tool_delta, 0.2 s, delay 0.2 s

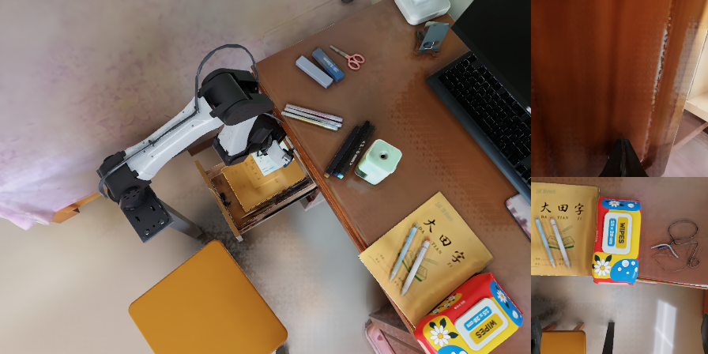R 320 455 -191, 41 86 31, 62 -1 -78, 98. L 65 987 417, 65 60 47, -48 80 -35, 0. Camera 786, 0 96 26, 100 0 0

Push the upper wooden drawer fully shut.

R500500500500500500501 L504473513509501501500
